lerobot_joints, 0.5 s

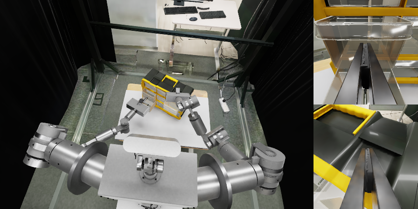R joints 139 -90 -118 -85 -14 90 32, 607 -109 318, 80 6 -60, 6 -100 -1, 0. L joints 71 86 -53 -63 67 23 -80, 616 121 174, 88 -43 -20, -44 -90 0, 0. Camera -170 -16 1394, 52 3 -86, 11 -99 3
{"right_j1.pos": 139.0, "right_j2.pos": -90.1, "right_j3.pos": -117.7, "right_j4.pos": -84.6, "right_j5.pos": -14.3, "right_j6.pos": 90.0, "right_j7.pos": 31.6, "right_grip.pos": 0, "left_j1.pos": 70.7, "left_j2.pos": 86.3, "left_j3.pos": -53.4, "left_j4.pos": -63.2, "left_j5.pos": 66.9, "left_j6.pos": 23.5, "left_j7.pos": -80.4, "left_grip.pos": 0}

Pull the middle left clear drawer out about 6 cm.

{"right_j1.pos": 139.0, "right_j2.pos": -90.1, "right_j3.pos": -117.7, "right_j4.pos": -84.6, "right_j5.pos": -14.3, "right_j6.pos": 90.0, "right_j7.pos": 31.6, "right_grip.pos": 0, "left_j1.pos": 73.1, "left_j2.pos": 85.5, "left_j3.pos": -53.2, "left_j4.pos": -66.5, "left_j5.pos": 66.1, "left_j6.pos": 24.3, "left_j7.pos": -78.8, "left_grip.pos": 0}
